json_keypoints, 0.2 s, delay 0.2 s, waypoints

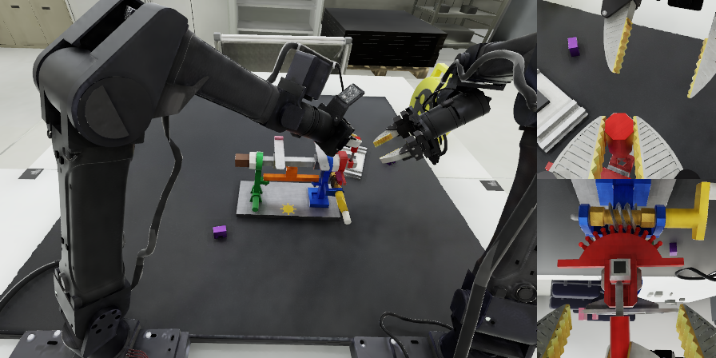R 362 -214 172, 1 78 -63, -100 -1 -2, 53. L 360 -144 196, 35 -80 -49, -92 -38 -3, 13. Camera -155 38 522, 76 -1 -65, 2 -100 4
{"right": {"points": [361.1, -306.9, 247.8, 398.5, -213.3, 173.1, 325.2, -213.9, 171.6]}, "left": {"points": [317.9, -48.1, 254.9, 344.4, -150.6, 195.9, 375.1, -137.8, 196.8]}}

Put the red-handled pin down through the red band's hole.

{"right": {"points": [361.8, -307.5, 247.3, 398.8, -213.5, 172.6, 324.8, -214.1, 171.9]}, "left": {"points": [317.5, -47.0, 257.4, 350.0, -146.8, 198.5, 368.5, -139.1, 199.0]}}
